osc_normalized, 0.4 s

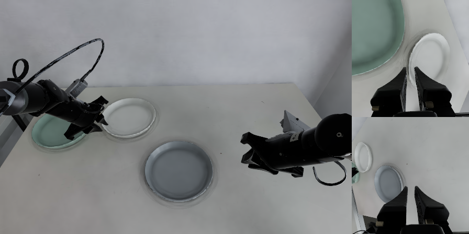R 279 -152 91, 36 38 -85, -27 -83 -49, 18. L 439 249 43, 43 -21 -88, 59 -67 45, 21. Camera 10 9 507, 71 2 -71, 1 -100 -2

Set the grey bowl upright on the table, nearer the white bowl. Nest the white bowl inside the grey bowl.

[0.000, 0.000, 0.000, 0.003, -0.003, -0.002, 0.64, 0.006, -0.004, -0.070, -0.007, 0.034, 0.006, 0.53]
